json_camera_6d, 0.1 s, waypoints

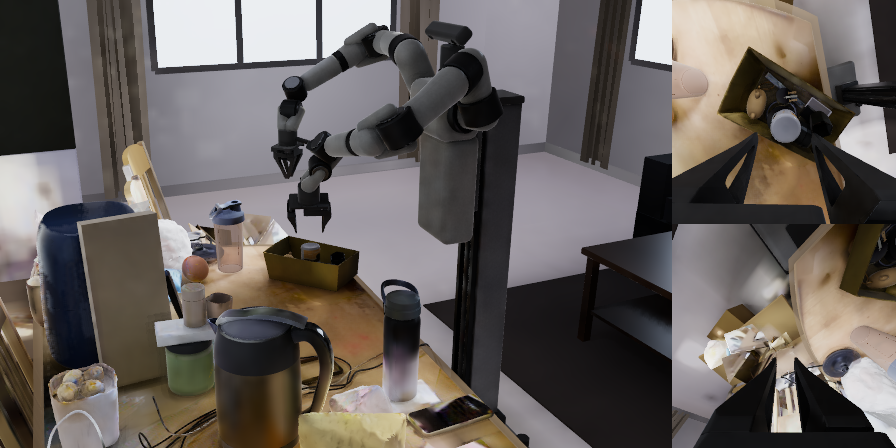R -141 -149 2254, 0 94 33, -36 31 -88, 21. L -70 11 2006, -1 81 59, 100 -3 5, 67. Camera 845, 0 -94 -34
{"right": {"position": [-0.141, -0.149, 2.254], "rotation": [0.932, 0.121, -0.342, -0.362, 0.310, -0.879], "gripper": 0.021}, "left": {"position": [-0.070, 0.011, 2.006], "rotation": [-0.059, -0.586, 0.808, 0.998, -0.029, 0.052], "gripper": 0.067}}

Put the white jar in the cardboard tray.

{"right": {"position": [-0.141, -0.149, 2.253], "rotation": [0.932, 0.120, -0.342, -0.363, 0.311, -0.878], "gripper": 0.021}, "left": {"position": [-0.069, -0.024, 1.966], "rotation": [-0.080, -0.581, 0.810, 0.997, -0.045, 0.065], "gripper": 0.068}}
